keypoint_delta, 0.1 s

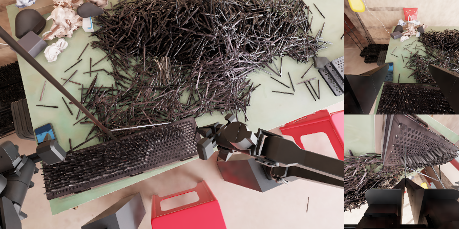R 98 666 116, -69 64 35, -68 -40 -62, 1. L -385 541 57, -26 61 75, 94 -2 35, 86. Camera 844, 0 97 25, 100 0 0

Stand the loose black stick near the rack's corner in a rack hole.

R497502480482480501492488501 L500500500
